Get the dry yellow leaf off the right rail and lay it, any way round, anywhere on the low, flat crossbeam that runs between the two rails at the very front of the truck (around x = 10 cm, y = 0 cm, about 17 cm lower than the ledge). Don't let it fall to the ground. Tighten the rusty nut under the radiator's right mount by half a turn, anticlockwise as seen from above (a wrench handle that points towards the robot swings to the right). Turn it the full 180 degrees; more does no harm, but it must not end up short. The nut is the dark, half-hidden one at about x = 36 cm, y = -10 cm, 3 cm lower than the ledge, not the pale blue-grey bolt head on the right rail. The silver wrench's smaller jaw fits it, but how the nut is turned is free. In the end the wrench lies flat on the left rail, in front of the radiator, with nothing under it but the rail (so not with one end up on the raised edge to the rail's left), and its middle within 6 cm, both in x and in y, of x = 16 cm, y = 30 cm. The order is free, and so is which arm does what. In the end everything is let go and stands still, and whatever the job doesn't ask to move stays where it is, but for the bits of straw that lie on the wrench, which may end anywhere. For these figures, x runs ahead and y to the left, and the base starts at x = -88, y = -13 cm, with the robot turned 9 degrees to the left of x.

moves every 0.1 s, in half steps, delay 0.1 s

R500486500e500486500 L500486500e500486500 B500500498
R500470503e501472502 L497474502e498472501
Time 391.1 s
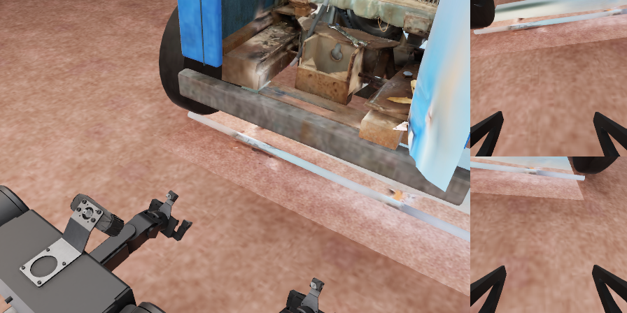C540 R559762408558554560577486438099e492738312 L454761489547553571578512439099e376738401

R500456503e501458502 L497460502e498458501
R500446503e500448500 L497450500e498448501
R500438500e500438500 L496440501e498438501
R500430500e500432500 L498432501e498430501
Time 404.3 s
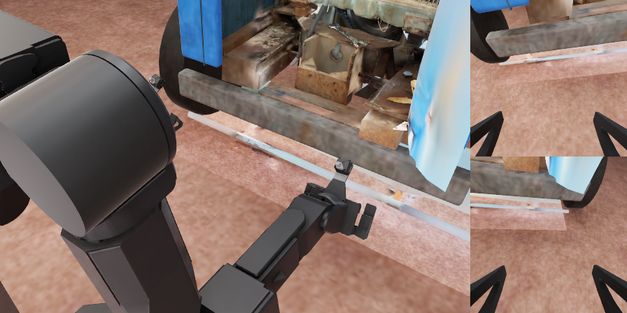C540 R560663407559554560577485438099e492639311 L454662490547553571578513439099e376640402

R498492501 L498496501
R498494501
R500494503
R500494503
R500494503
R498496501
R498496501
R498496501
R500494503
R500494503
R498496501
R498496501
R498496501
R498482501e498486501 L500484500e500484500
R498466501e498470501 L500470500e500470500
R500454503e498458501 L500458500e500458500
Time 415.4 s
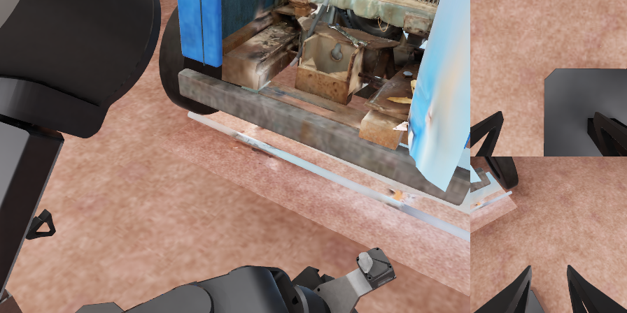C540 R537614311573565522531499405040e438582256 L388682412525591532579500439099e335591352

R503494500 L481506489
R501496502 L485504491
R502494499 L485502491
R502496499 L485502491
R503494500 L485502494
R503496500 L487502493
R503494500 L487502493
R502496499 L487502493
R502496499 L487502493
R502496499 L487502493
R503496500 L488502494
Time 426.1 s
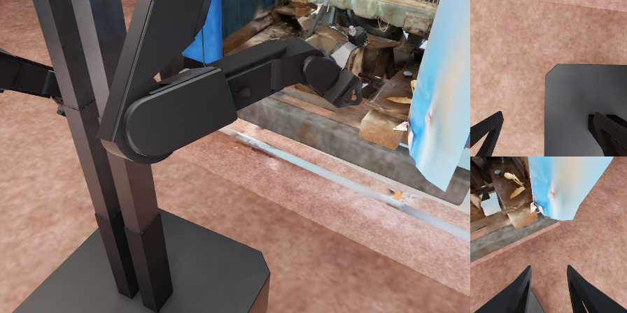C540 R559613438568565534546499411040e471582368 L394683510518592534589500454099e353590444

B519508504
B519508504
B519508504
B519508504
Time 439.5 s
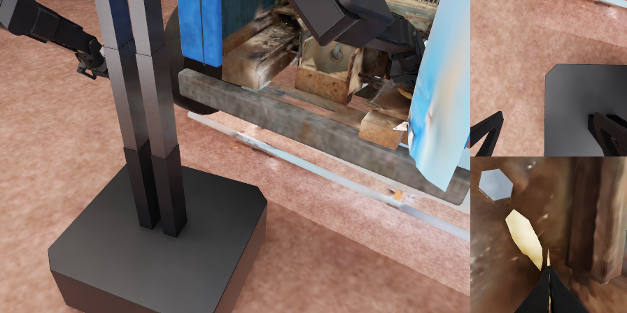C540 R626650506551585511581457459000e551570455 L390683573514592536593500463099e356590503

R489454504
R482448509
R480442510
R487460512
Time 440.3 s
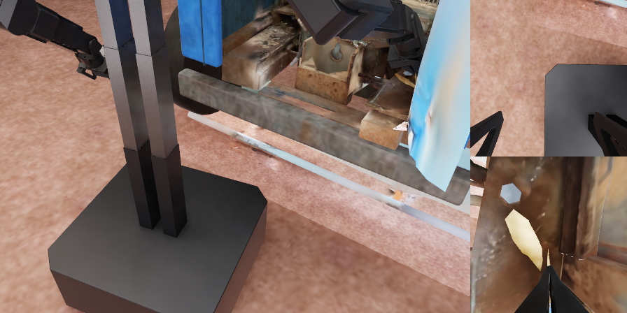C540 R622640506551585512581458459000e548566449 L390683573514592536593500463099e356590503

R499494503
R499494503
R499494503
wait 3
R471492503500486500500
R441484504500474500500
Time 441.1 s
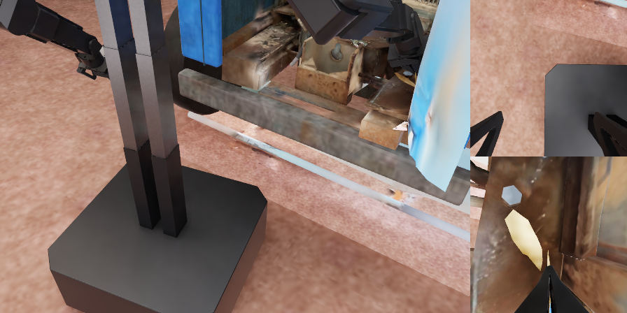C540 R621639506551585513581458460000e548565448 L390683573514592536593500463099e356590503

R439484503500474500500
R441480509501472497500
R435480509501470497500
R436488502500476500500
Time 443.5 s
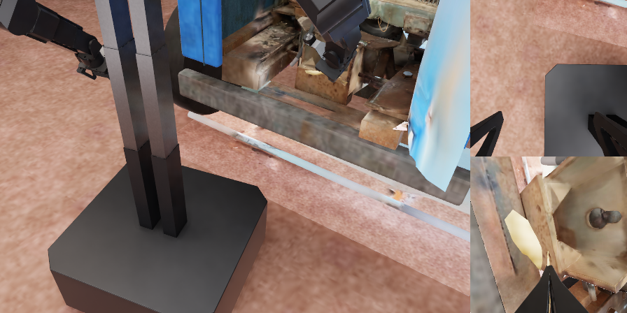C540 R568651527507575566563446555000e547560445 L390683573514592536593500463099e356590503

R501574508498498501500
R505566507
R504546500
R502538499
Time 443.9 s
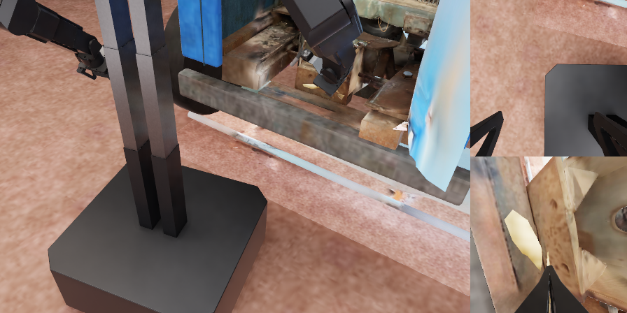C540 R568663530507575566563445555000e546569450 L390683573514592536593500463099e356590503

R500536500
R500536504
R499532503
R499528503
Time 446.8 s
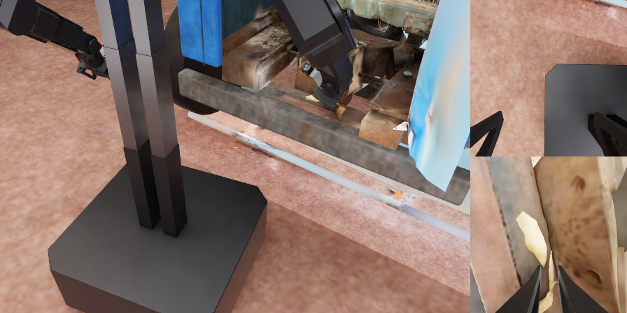C540 R570673530507574566563445555019e545576455 L390683573514592536593500463099e356590503

R489502500498498501513
R486498497498498501513
R485490495500498500513
R484484491500498500507
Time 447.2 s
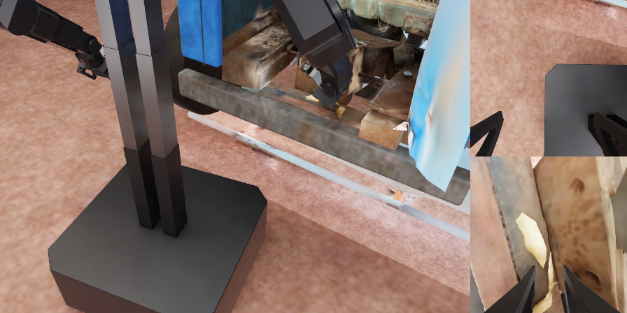C540 R569672530507574566563445555032e545576455 L390683573514592536593500463099e356590503

R491488493
R496492501
R500496506
hold
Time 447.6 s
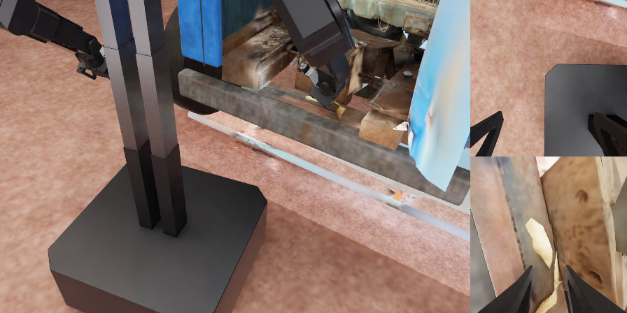C540 R566671529506575566563445555036e544574453 L390683573514592536593500463099e356590503

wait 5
R499480486
R496464467
R498446458494500502500
R506436461491502506500
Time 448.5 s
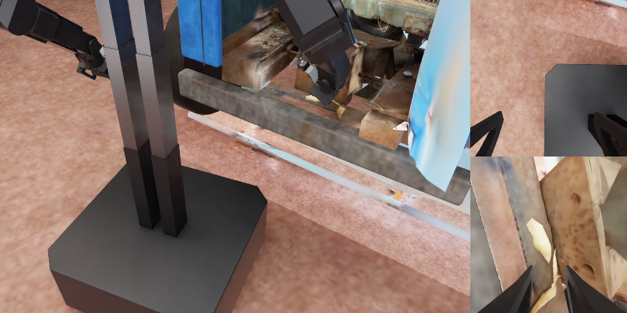C540 R565667525506575566565447554036e544570450 L390683573514592536593500464099e356590502

R518408486490500508500
R524396495486504514500
R528384506487504516493
R530384510486504519493
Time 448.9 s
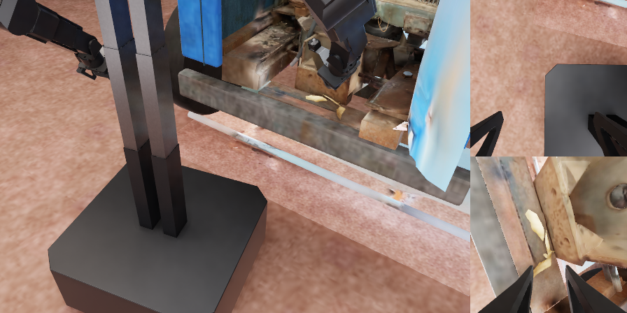C540 R569651520502582558574460554035e551554445 L390683573514592536593500464099e356590502

R536402526484506519494
R549418541486510519500
R551444557493512516500
R556464564496512512500
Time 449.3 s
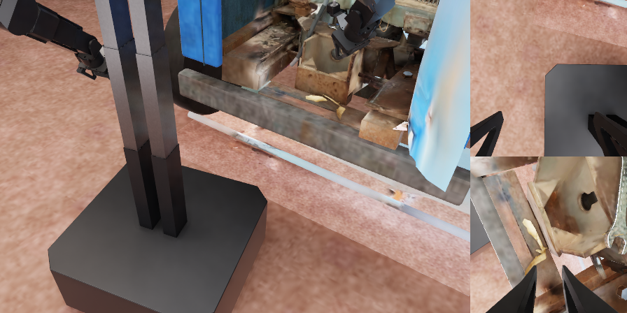C540 R574632525490587549584481551028e560541449 L390683573514592536593500463099e356590502

R553480556494512513500
R544494551492512512500
R538500552494512511500
R532502548495508509500
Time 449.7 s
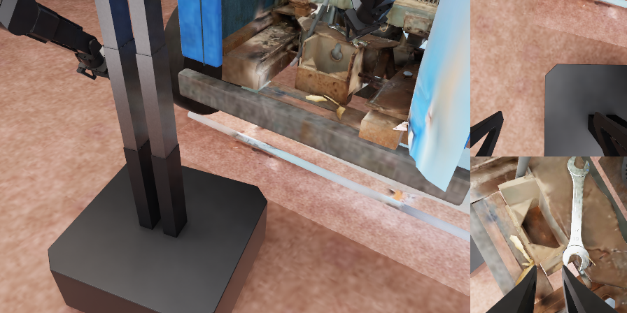C540 R582627539485586548590492544028e568540459 L390683573514592536593500463099e356590502

R525504525495504504500
R519504520496504501500
R515506522497506503500
R514504529
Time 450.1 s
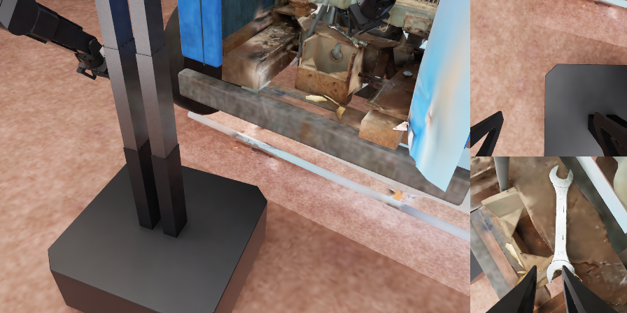C540 R585628545483587547591496541028e571543465 L390683573514592536593500464099e356590502

R513504521499504503500
R505510513497504503500
R503512512
R503510512500504504500
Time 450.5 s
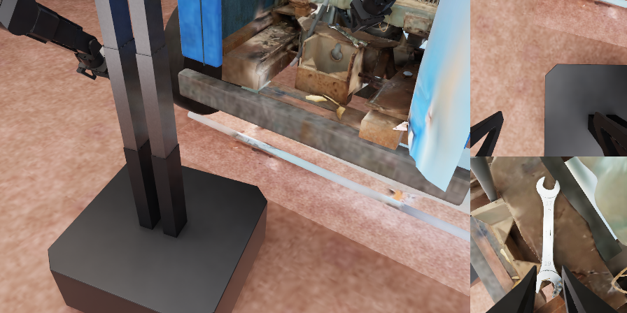C540 R587627550483587546592497540028e573546469 L390683573514592536593500464099e356590502

R503508512498504505500
R504508511
R504506509
R501508502
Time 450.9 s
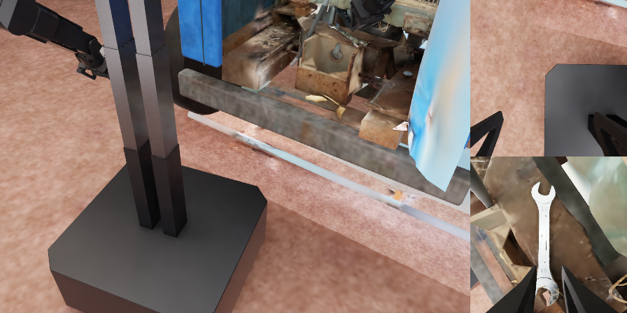C540 R588627553482587546592498539028e573548471 L390683573514592536593500464099e356590502

R499508498
R499508498
R499508498
R499508498
R501506497
R499506498
R499504498
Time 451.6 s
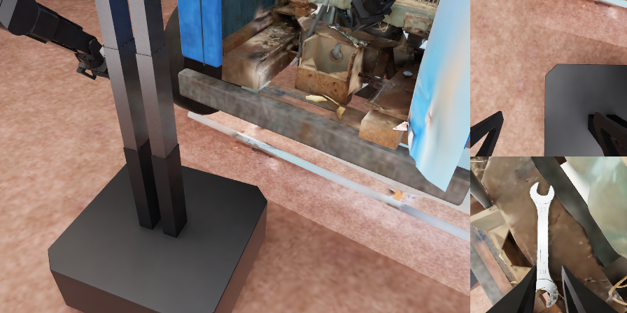C540 R588628553482587546592499538028e573548471 L390683573514592536593500464099e356590502

R499504498
R499504498
R499504498
R499504498
R499504498
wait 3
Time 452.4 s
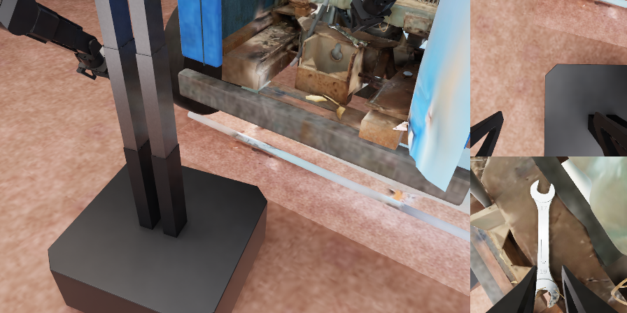C540 R588628553482587546592499538028e573549471 L390683573514592536593500464099e356590502

hold
R493508509
R486514514500498500500
R483516516
R490510508
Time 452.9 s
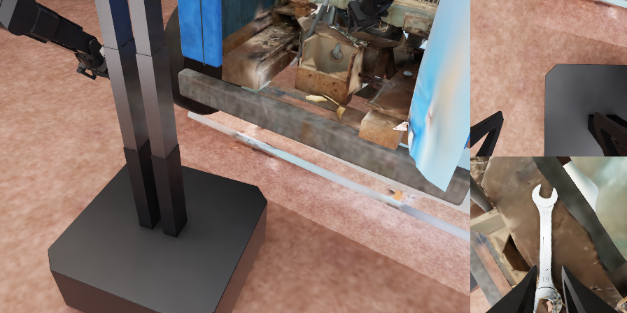C540 R586630555481587546592500539028e572551472 L390683573514592536593500464099e356590502

R498508505
R499510503
R495514504
R497514503
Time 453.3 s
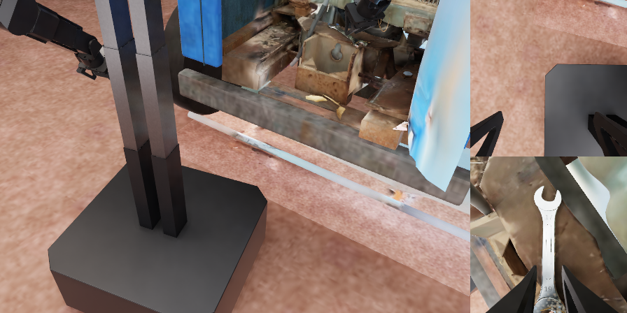C540 R584632556481587546592500539028e572553473 L390683573514592536593500464099e356590502

R499514503
R503510501
R502504499500498500471
R504500499500498500471
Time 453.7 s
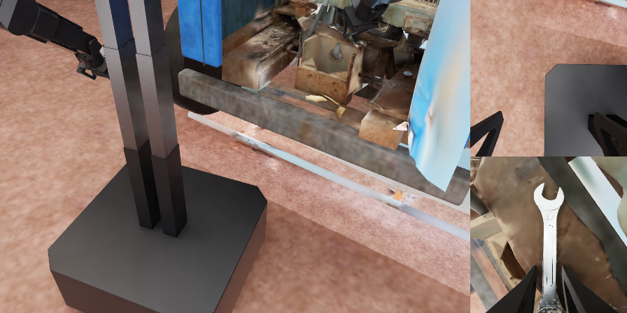C540 R584635557481587546592500539021e571556474 L390683573514592536593500464099e356590502

R504500499499500498486
R504500499499500498486
R501498497499498498486
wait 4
R506488493
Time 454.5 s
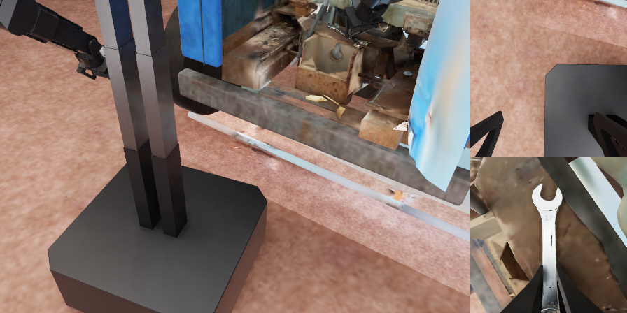C540 R584635557480586546592500540014e571556474 L390683573514592536593500464099e356590502

R511474489
R522478478
R537480468502498499490
R550486463501498497490
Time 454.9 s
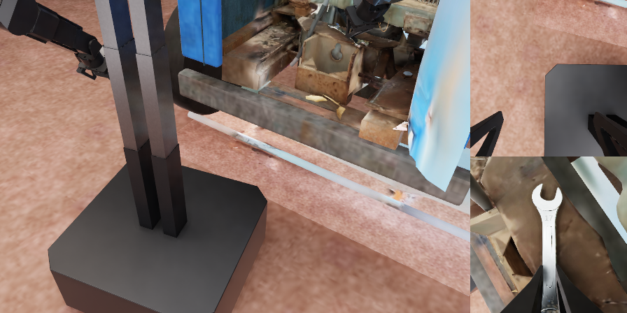C540 R585633555478586546591501541014e572554473 L390683573514592536593500464099e356590502

R556492456497500499490
R554494457
R551492465499502498490
R540490476
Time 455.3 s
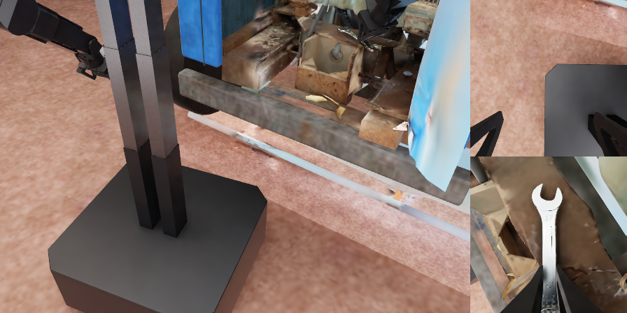C540 R592633547476586545590502544014e573550473 L390683573514592536593500464099e356590502

R536490483500500496490
R530488488
R526488490
R524488490
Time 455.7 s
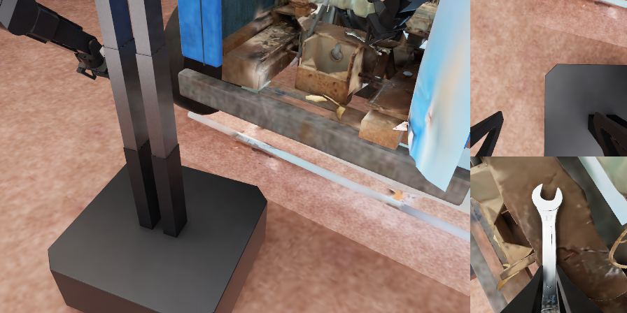C540 R596634543477586545590501544014e574549473 L390683573514592536593500464099e356590502

R522490491
R520494496
R517500495
R514500499
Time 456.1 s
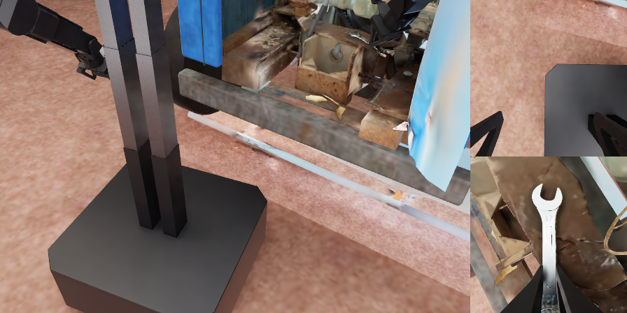C540 R599634541477586545590500544014e574548474 L390683573514592536593500464099e356590502

R507498501
R505496502
R504494505
R505494502
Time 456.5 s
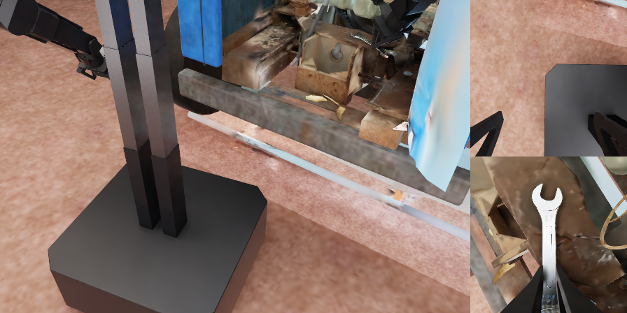C540 R600635540478587545590500544014e574548474 L390683573514592536593500464099e356590502

R505494502
R505494502
R503494503
R503494503
R503494503
R503494503
R503494503
R503494503
R503494503
R505496502
R509498501
R508502499
R510504498500504500490
R506502498
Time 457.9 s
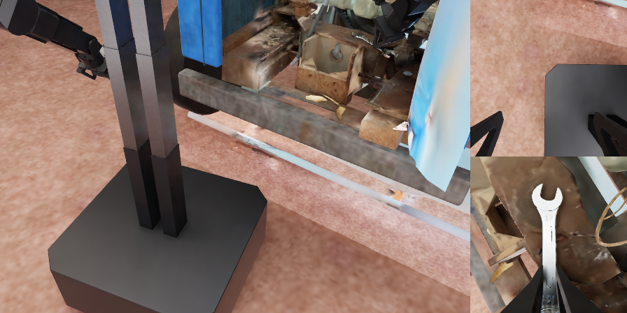C540 R601635540478586545590499544014e574548475 L390683573514592536593500464099e356590502

hold
hold
hold
R499502498501500502523
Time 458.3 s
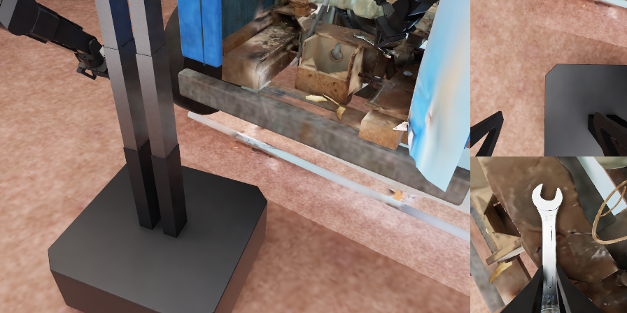C540 R602635540479587545590499543014e574548475 L390683573514592536593500464099e356590502

R499500498501500502523
R502500499500500500518
hold
hold
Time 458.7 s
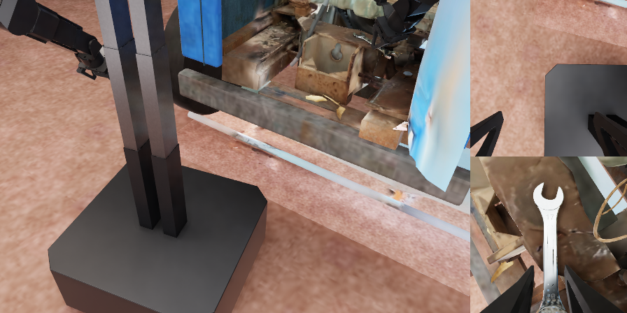C540 R602635540478586545590500543034e574549475 L390683573514592536593500464099e356590502

hold
hold
R503498497507500491500
R506494493514498481500
R494496481512494480500
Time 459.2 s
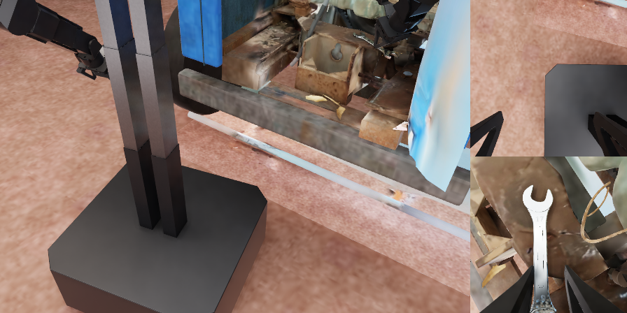C540 R604634541484585551591493541034e574548474 L390683573514592536593500464099e356590502

R493498481512494480500
R493502481512494480500
R493502483513494480500
R493494498511496489500
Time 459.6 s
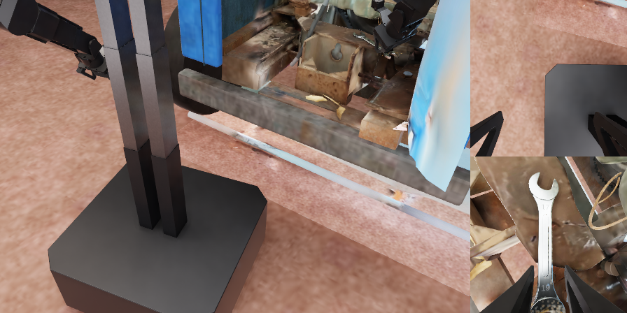C540 R605635538496581558587474542034e571546467 L390683573514592536593500464099e356590502

R488494503
R491494506
R493494505
R495494504
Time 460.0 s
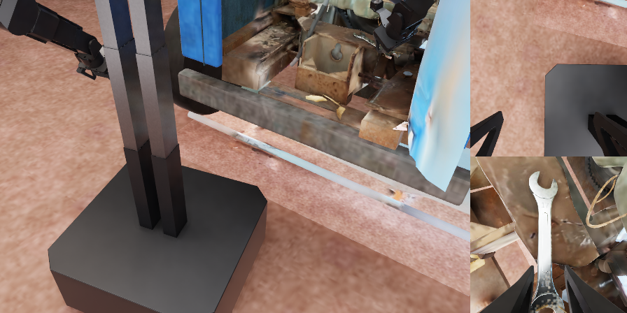C540 R605635537498580560586470542034e571545465 L390683573514592536593500464099e356590502

R493494505
R495494504
R495494504
R495494504
R495494504
R495494504
R494496502
R496498500
hold
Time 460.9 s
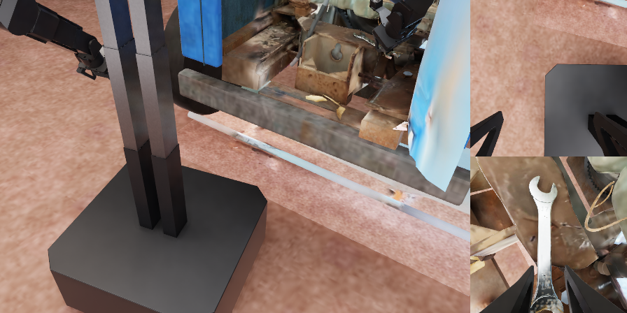C540 R605635538498579561585470543034e571545465 L390683573514592536593500464099e356590502

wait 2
R497504499
R497510499
R497512499
R499512498
R501510504
